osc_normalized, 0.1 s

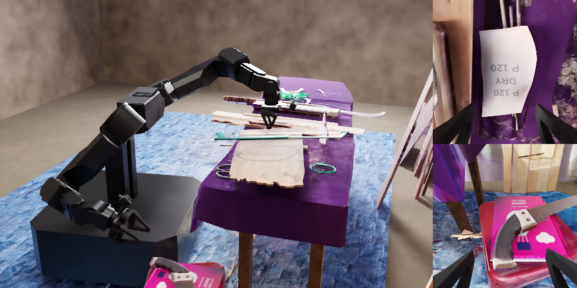R 260 -502 -143, 93 -7 -37, -8 -100 1, 74. L 612 156 39, 0 -2 -100, -8 -100 2, 65. Base. Camera 739 -1790 661, -17 92 -34, 98 18 0

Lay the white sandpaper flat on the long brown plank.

[0.000, 0.000, 0.000, 0.000, 0.000, 0.000, -0.49, 0.001, -0.010, -0.005, -0.007, -0.004, -0.004, -0.31, 0.000, 0.000, 0.000]
